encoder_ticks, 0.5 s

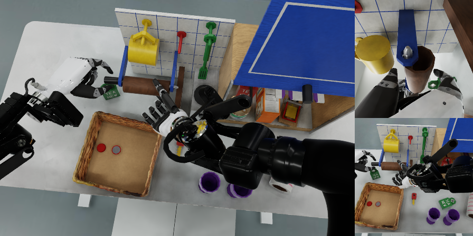R joints 100 1 -20 82 126 -18 25, 464 86 128, 82 57 -5, -6 0 -100, 57, tips -3 130 205, 0 188 209, -19 118 166, -41 124 160, -62 131 156. L joints -34 57 -33 -95 79 15 1, 466 205 136, 29 -74 -60, 91 2 42, 30, tips 13 119 201, 14 168 216, 27 115 170, 49 119 164, 70 124 158. Camera 176 0 757, 32 3 -95, 13 -99 1
3181,2055,1825,2982,3480,1838,2332,57,-3,130,205,0,188,209,-19,118,166,-41,124,160,-62,131,156,1662,2700,1672,969,2941,2220,2059,30,13,119,201,14,168,216,27,115,170,49,119,164,70,124,158

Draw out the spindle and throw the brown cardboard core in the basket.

3169,2064,1833,2961,3471,1825,2333,0,-3,135,203,-2,180,211,-19,118,166,-41,124,160,-62,131,156,1659,2686,1676,975,2949,2222,2065,36,13,120,201,14,168,216,27,115,170,49,119,164,70,124,158
